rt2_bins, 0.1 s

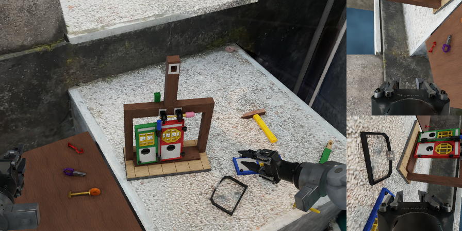R 643 -290 82, 67 61 -43, 28 33 90, 35. L 578 270 185, 94 0 -34, -34 0 -94, 36. Camera 2 3 869, 71 -10 -69, -7 -100 7

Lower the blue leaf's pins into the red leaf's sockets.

0 128 119 125 102 134 142 167 128 128 128 128 128 128 165
